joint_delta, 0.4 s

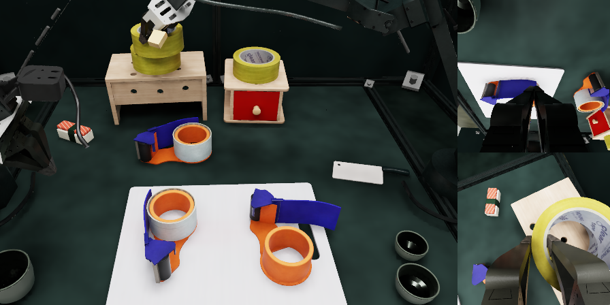R joints -24 36 -43 2 54 -3, 241 150 213, 24 67 -71, 94 -34 -1, 18. L joints -39 -43 52 21 64 -53, -79 266 141, 6 -44 -90, 99 11 1, 0. Camera -502 23 510, 77 -5 -63, -5 -100 2

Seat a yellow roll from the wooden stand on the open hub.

R552404605463491549482
